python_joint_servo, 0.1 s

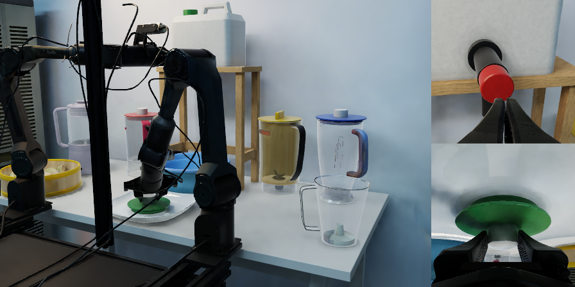R joints 77 98 -27 60 -30 -31, 158 8 43, 52 48 -70, -67 74 1, 40. L joints -66 79 -72 -86 -52 84, 311 19 436, 97 -23 0, -23 -97 0, 0. Camera -817 -725 421, 87 46 -18, 47 -88 -1
right.servo_j([1.337, 1.705, -0.476, 1.044, -0.520, -0.535])
right.gripper.move(0.040)
left.servo_j([-1.144, 1.379, -1.263, -1.505, -0.905, 1.465])
left.gripper.move(0.000)

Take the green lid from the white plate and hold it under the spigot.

right.servo_j([1.335, 1.705, -0.474, 1.031, -0.520, -0.525])
right.gripper.move(0.000)
